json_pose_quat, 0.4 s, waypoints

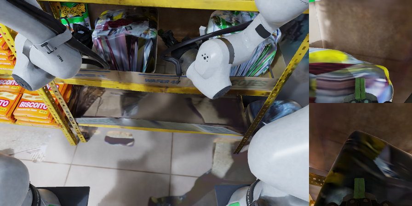R 602 -58 679, 86 52 -1, 17 -30 -94, 1. L 617 198 672, 88 -44 -16, 22 9 97, 0. Camera -113 -15 1230, 58 -2 -82, -2 -100 1
{"right": {"position": [0.602, -0.058, 0.679], "rotation": [0.541, -0.672, 0.234, -0.448], "gripper": 0.001}, "left": {"position": [0.617, 0.198, 0.672], "rotation": [0.581, 0.609, 0.458, 0.287], "gripper": 0.000}}

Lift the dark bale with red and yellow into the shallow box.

{"right": {"position": [0.599, -0.051, 0.672], "rotation": [0.514, -0.694, 0.212, -0.457], "gripper": 0.000}, "left": {"position": [0.613, 0.186, 0.667], "rotation": [0.571, 0.620, 0.448, 0.298]}}
